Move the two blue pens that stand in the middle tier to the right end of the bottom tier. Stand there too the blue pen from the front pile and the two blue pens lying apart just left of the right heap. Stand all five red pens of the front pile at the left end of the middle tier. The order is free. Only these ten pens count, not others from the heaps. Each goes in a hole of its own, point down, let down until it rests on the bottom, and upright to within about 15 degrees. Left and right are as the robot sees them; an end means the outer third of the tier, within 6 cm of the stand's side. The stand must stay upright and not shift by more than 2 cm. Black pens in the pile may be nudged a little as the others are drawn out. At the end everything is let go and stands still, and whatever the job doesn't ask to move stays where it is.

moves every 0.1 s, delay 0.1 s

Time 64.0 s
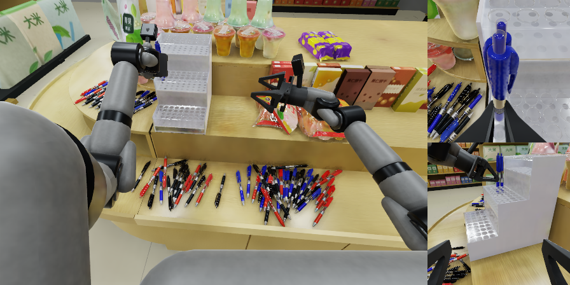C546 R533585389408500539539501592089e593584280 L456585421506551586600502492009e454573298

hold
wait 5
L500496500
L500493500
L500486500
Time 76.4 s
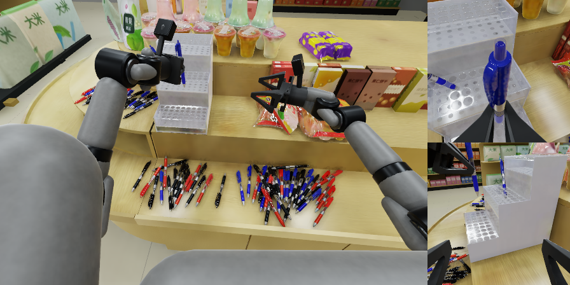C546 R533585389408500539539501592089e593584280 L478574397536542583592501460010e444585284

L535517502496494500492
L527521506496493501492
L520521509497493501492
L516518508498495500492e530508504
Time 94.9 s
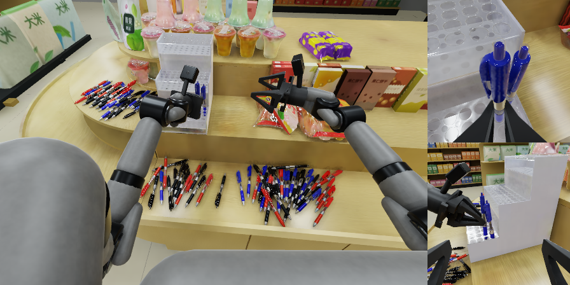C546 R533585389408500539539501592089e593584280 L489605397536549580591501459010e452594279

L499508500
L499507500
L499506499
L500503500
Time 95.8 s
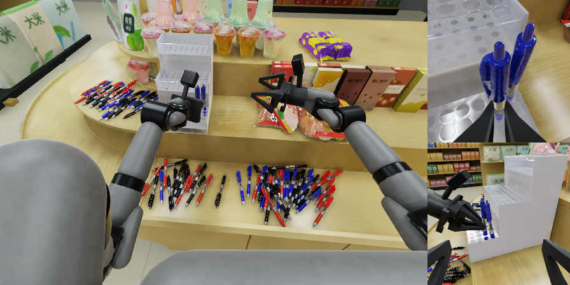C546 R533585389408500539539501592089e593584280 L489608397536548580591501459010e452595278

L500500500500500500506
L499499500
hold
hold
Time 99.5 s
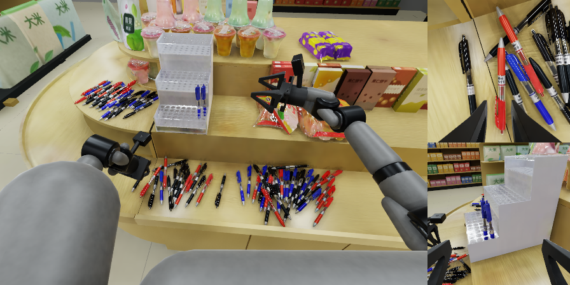C546 R533585389408500539539501592089e593584280 L443648357516590540593500462024e426587259

L500503503
L500506501
L500505502
L500503502
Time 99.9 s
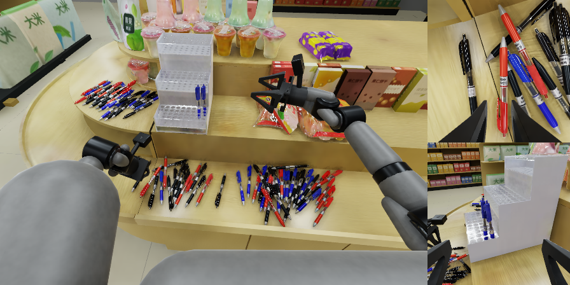C546 R533585389408500539539501592089e593584280 L443650357516590540593500462024e426587259

L501503502
L501503502
L502502502
L502500502
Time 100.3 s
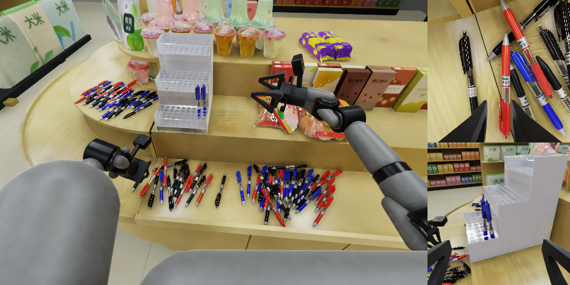C546 R533585389408500539539501592089e593584280 L442652357516590540593501462024e427587259

L502499502
L502499502
L502499502
L502498501
hold
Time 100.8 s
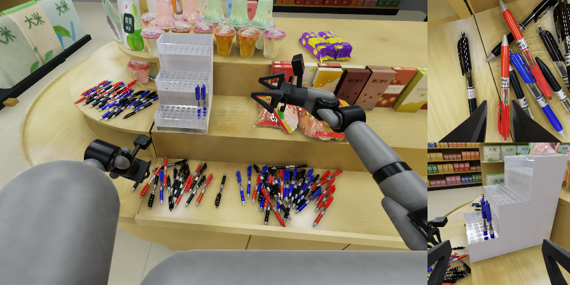C546 R533585389408500539539501592089e593584280 L443652358516590541593500462024e427587259

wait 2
L501501502501500500496
L502503504502500500500
L504507504503499499500
L504509504503499499500
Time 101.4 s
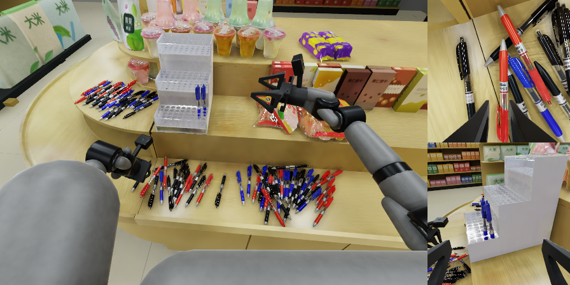C546 R533585389408500539539501592089e593584280 L444653359517589543592500462020e428588259

L502510503503499500500
L500509500
L500508500
L499508500
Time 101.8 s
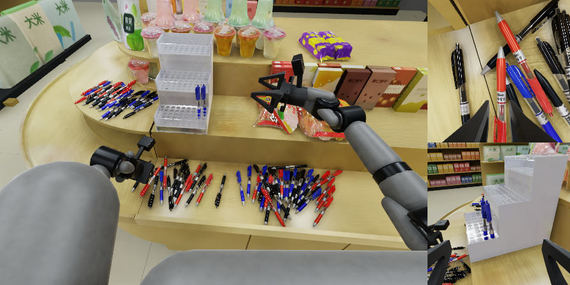C546 R533585389408500539539501592089e593584280 L445656360518587546593501462020e429590259

L499506501501499500500
L499504501
L498504500
L497504498
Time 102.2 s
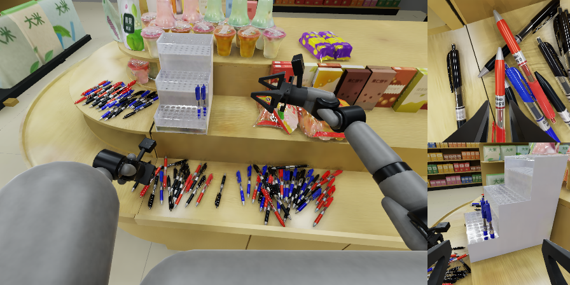C546 R533585389408500539539501592089e593584280 L446658361518586547593501463020e430591259

L498502499
L498500499
L498500499
L498500499
L498500499
hold
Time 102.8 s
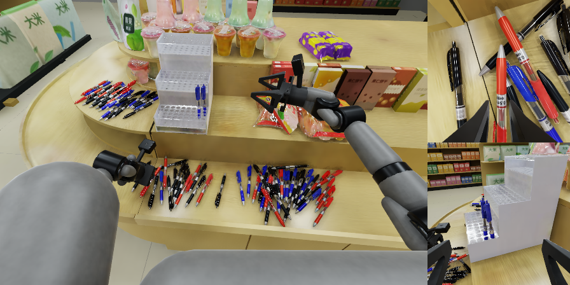C546 R533585389408500539539501592089e593584280 L446659361518586547593501463020e430591259

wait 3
L499500500
hold
L499503500
L499505500
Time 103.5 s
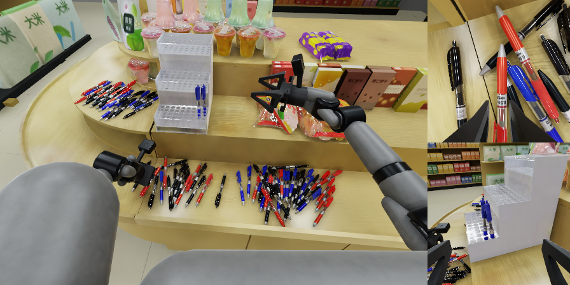C546 R533585389408500539539501592089e593584280 L445659361517586547593501463020e431591259

L500506500
L502506501
L502504501
L502505499
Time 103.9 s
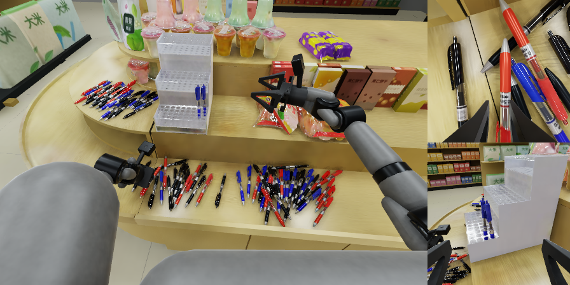C546 R533585389408500539539501592089e593584280 L444661361517586548593502463020e431591259

L502507499
L502508498
L502507497
L503500500499501499481
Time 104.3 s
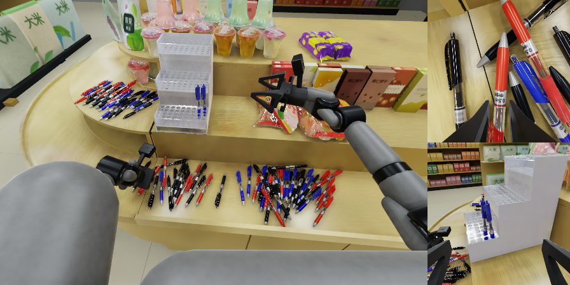C546 R533585389408500539539501592089e593584280 L444664361516587547593502464020e432592259

L502499501500501499481
L502500500499500499492
L502499500499500499492
L502499500499500499492
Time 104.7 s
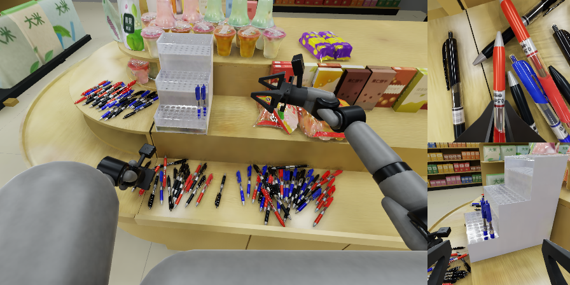C546 R533585389408500539539501592089e593584280 L444664361517587547593502464009e432592259

L502499499
hold
hold
hold
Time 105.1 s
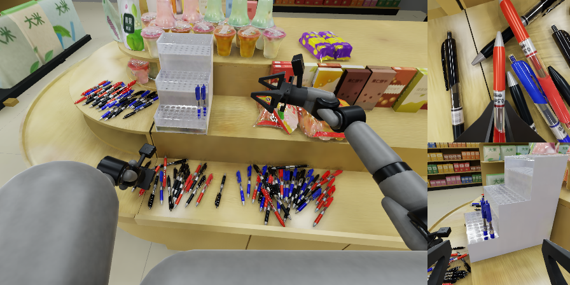C546 R533585389408500539539501592089e593584280 L445664360517587546593501464009e432592260

hold
L501497500
L501494500
L500487500501501501492
L500480501502502502492
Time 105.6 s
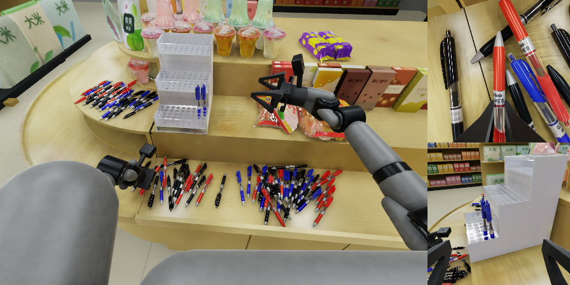C546 R533585389408500539539501592089e593584280 L446662360518587546593501463009e431591259

L498474502502505506492
L496472501502507509492
L496469503503510512492
L496466506504513515492
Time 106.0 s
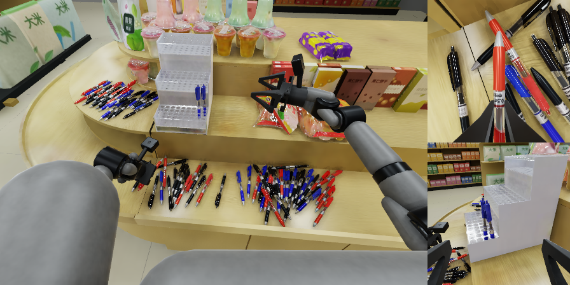C546 R533585389408500539539501592089e593584280 L447654360516587546589507456009e428588259

L496465508505513516492
L497464509505513516492
L498465509504513515492
L498465510504514515492
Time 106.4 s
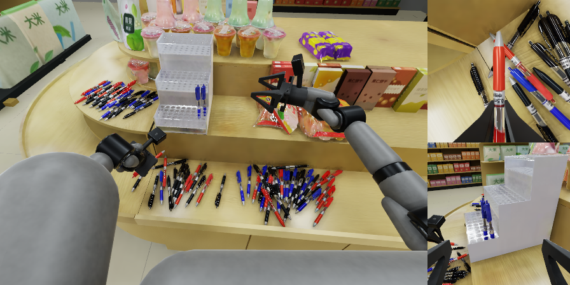C546 R533585389408500539539501592089e593584280 L447642363506587549576527441009e422578262

L498464511505514516492
L499464511505513516492
L500464512505513515492
L500463513505513515492
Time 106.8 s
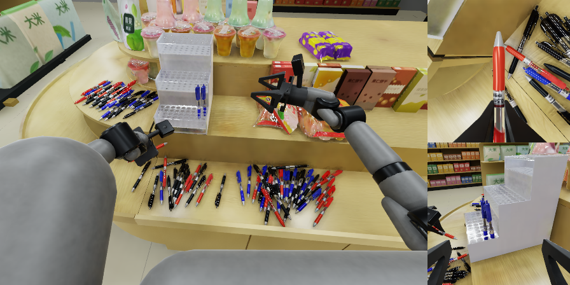C546 R533585389408500539539501592089e593584280 L448629366497585553553546429009e418566267

L500463513505514515492
L502463513505514514492
L502463514505514514492
L502463514505514515492
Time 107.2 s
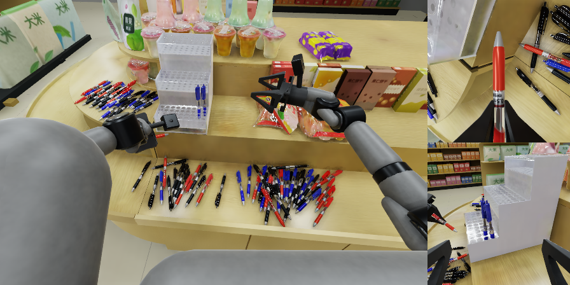C546 R533585389408500539539501592089e593584280 L449619370491582557532557424009e416556270

L503464515505514515492
L503464515505514514492
L502465515505514514492
L499467514505513515492
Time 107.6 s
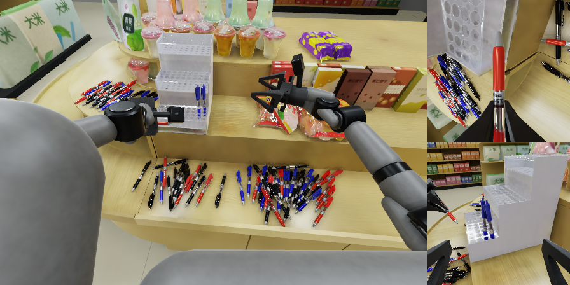C546 R533585389408500539539501592089e593584280 L452605375488575565500565424009e416547272

L500468514504513515492
L502468514504513515492
L501467516505513515492
L501469515504513515492
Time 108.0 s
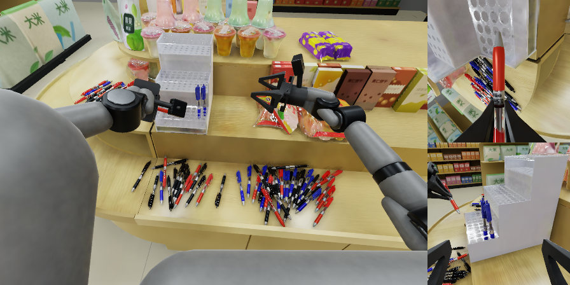C546 R533585389408500539539501592089e593584280 L454593381486569571472567431009e417540273

L500470515504513515492
L501470516504513515492
L501471516504513515492
L503472516504513514492
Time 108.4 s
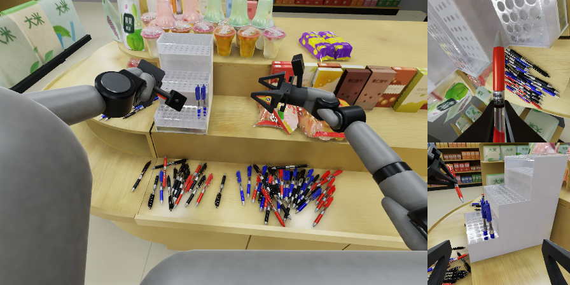C546 R533585389408500539539501592089e593584280 L455582387486562577447561442010e417535274

L504472518503513514492
L505472519503513515492
L506470521505514514492
L507471521505514514492
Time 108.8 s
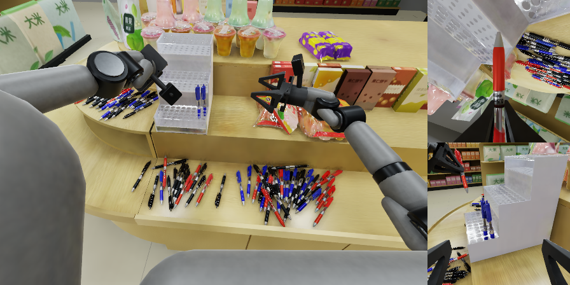C546 R533585389408500539539501592089e593584280 L456574394488557582425549455010e419532276

L507473522504514514492
L510474523504515514492
L510475525505515513492
L509478526505514513492
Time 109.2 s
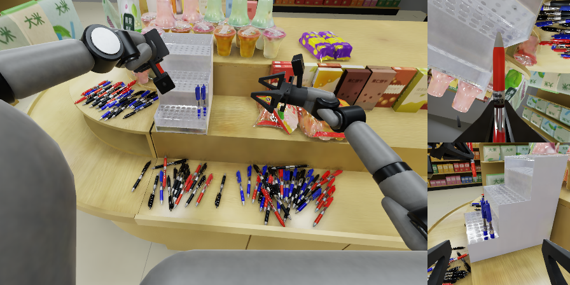C546 R533585389408500539539501592089e593584280 L458566402493551586411536471010e422530280

L509483527504514513492
L511484528504515513492
L511489528504515514492
L511493528503515514492
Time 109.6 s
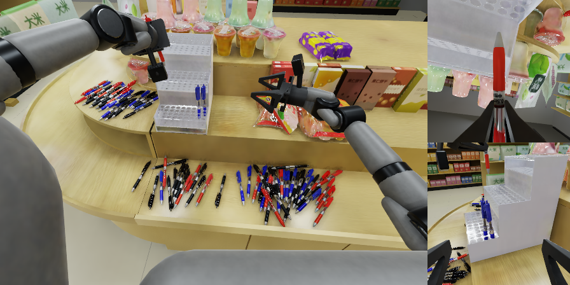C546 R533585389408500539539501592089e593584280 L459561413499546589402518490010e428531287

L510500524502513511492
L510503521502511508492
L508503511501506504492
L506507505500504502492
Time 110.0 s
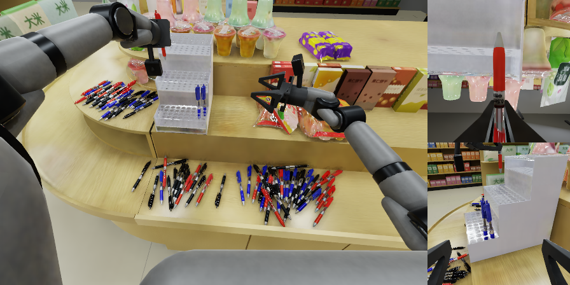C546 R533585389408500539539501592089e593584280 L461562422506543590400503505010e436532295

L504509503500503502492
L502511503500503502492
L502510501
L501510500
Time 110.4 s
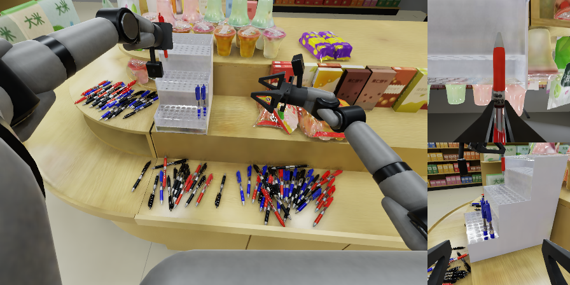C546 R533585389408500539539501592089e593584280 L462564424507542590400499509010e438533297

L501509500
L501509499
L501507499
L501506499
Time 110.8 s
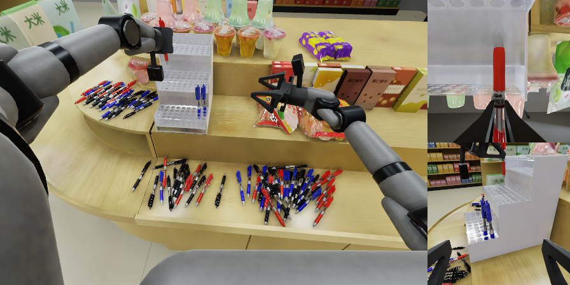C546 R533585389408500539539501592089e593584280 L462567424507542590400499508010e438535297

L502505499
L502504499
L502504499
L502501499
